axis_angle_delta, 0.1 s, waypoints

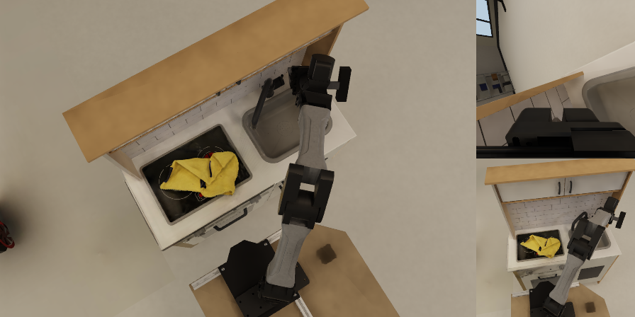R 499 -361 93, 61 -37 -70, -60 36 -71, 0. Camera 131 33 1182, 20 -12 -97, -51 -86 0

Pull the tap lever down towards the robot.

position: 0.5 0.0 0.0; rotation: 0.06 -0.76 -0.65 0.4
